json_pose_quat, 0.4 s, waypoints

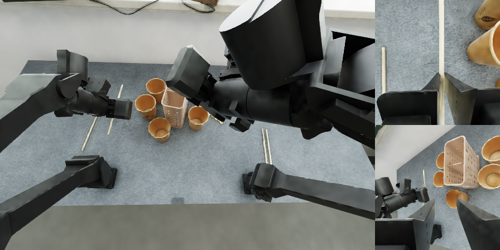R 153 -22 292, 48 53 -70, -8 -77 -64, 28. L 220 247 82, 34 -9 -93, -9 -99 7, 3. Camera -27 -2 546, 41 -3 -91, 4 -100 5
{"right": {"position": [0.153, -0.022, 0.292], "rotation": [0.320, -0.913, 0.120, -0.222], "gripper": 0.028}, "left": {"position": [0.220, 0.247, 0.082], "rotation": [0.040, 0.983, -0.037, 0.176], "gripper": 0.003}}

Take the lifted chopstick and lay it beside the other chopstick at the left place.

{"left": {"position": [0.198, 0.312, 0.048], "rotation": [0.012, 0.989, -0.040, 0.141], "gripper": 0.000}}
